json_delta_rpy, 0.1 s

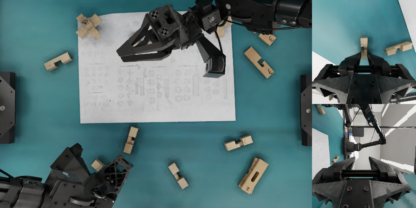R 96 60 232, -50 86 0, 1 1 100, 49. L -181 122 13, 0 1 -100, 77 -64 -1, 18. Camera -4 6 698, 2 0 -100, 1 -100 0

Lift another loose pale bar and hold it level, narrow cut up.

{"left": {"position": {"x": 2.0, "y": -1.3, "z": 14.5}, "rotation": {"roll": 0.2, "pitch": -0.2, "yaw": -0.4}, "grip": 0.00}}
